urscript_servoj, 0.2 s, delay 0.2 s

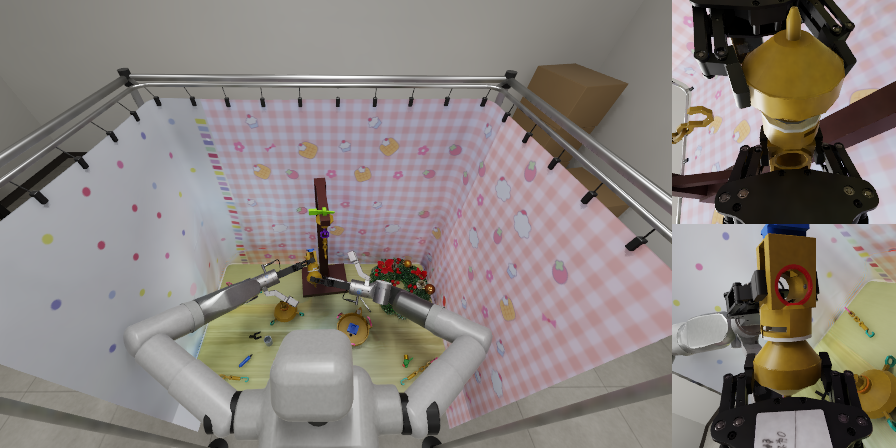R joints 79 51 -97 -102 126 8 26, 442 41 285, 24 97 1, 61 -14 -78, 57. L joints -106 56 127 -102 37 1 37, 495 64 325, 45 -89 8, 56 21 -80, 36. Camera -113 -31 1173, 69 0 -72, 0 -100 1
servoj([1.3772, 0.8918, -1.6988, -1.7787, 2.1980, 0.1477, 0.4535]) # right
rq_move(47) # right
servoj([-1.8462, 0.9845, 2.2243, -1.7782, 0.6428, 0.0097, 0.6495]) # left
rq_move(124) # left

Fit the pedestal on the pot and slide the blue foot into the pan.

servoj([1.2986, 0.7859, -1.6970, -1.5706, 2.1973, 0.2041, 0.7450]) # right
rq_move(90) # right
servoj([-1.6949, 0.8796, 2.1900, -1.5830, 0.6242, -0.0277, 0.9477]) # left
rq_move(166) # left
